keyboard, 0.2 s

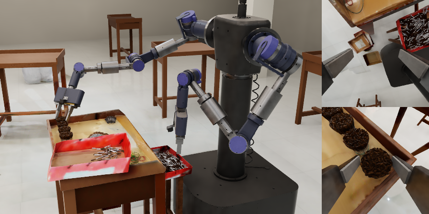R -531 755 1897, -23 75 -62, -94 0 35, 63. L 77 738 1519, -6 100 0, 0 0 100, 89. Camera 808, 0 34 94, 100 0 0

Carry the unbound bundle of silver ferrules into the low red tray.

R> d12 r27 w2 i1 e2 l1 x1
